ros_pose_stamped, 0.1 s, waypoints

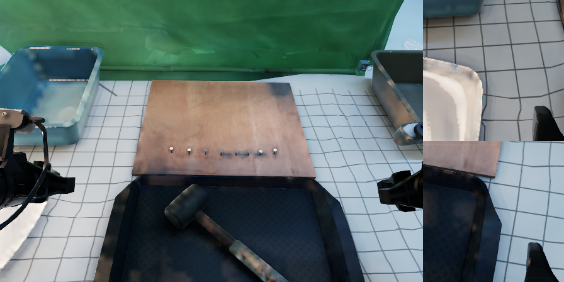R 261 -257 144, 58 6 -81, 16 -99 4, 33. L 269 284 153, 65 -2 -76, -5 -100 -2, 16. Camera 0 47 531, 67 -3 -74, -1 -100 3
right_pose: {position: {x: 0.2607, y: -0.2566, z: 0.1443}, orientation: {x: -0.949, y: -0.080, z: -0.306, w: 0.004}}
right_gripper: {position: 0.0330}
left_pose: {position: {x: 0.2691, y: 0.2842, z: 0.1531}, orientation: {x: -0.937, y: 0.028, z: -0.347, w: 0.000}}
left_gripper: {position: 0.0161}

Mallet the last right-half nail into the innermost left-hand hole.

right_pose: {position: {x: 0.2665, y: -0.2756, z: 0.1523}, orientation: {x: -0.938, y: -0.040, z: -0.343, w: 0.006}}
left_pose: {position: {x: 0.2688, y: 0.2835, z: 0.1522}, orientation: {x: -0.937, y: 0.029, z: -0.347, w: -0.002}}
left_gripper: {position: 0.0152}
